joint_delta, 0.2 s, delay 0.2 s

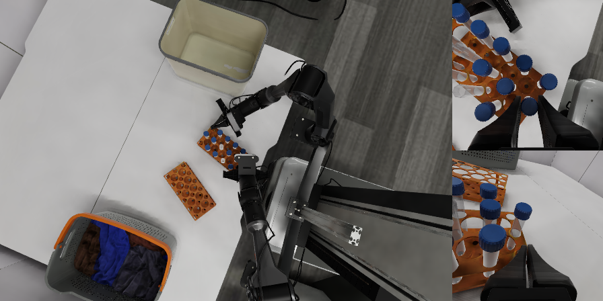R joints -3 115 -37 -58 -58 -4, 384 -177 71, 62 68 -40, 78 -55 28, 0. L joints -60 105 -66 -12 28 18, 214 -76 105, 18 -45 -88, -93 -37 0, 20. Camera 270 8 1033, 3 -12 -99, -92 -39 1

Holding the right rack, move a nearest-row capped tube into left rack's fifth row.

R500503505499516498500 L500465446526588469492
